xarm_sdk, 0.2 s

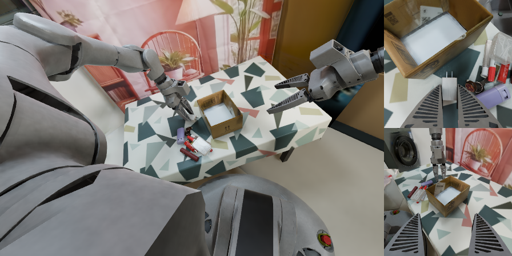R 495 -9 211, 11 76 -64, 99 -14 0, 118. L 494 362 49, 0 -31 -95, -100 0 -1, 34. Base. Head 25 54. Camera 29 48 643, 52 36 -78, 32 -92 -22
right.set_servo_cartesian([495.0, -8.6, 211.1, 179.7, -50.3, 82.0])
right.set_gripper_position(838)
left.set_servo_cartesian([494.4, 361.8, 48.9, -179.7, -18.2, -90.3])
left.set_gripper_position(238)
base.move(0.0, 0.0, 0.0)
head.move(25.0, 53.8)

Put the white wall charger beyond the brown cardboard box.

right.set_servo_cartesian([495.2, -8.7, 211.0, 179.6, -50.2, 82.0])
left.set_servo_cartesian([495.2, 361.7, 49.9, -179.7, -18.2, -90.3])
left.set_gripper_position(197)
base.move(-0.1, 0.0, 0.0)
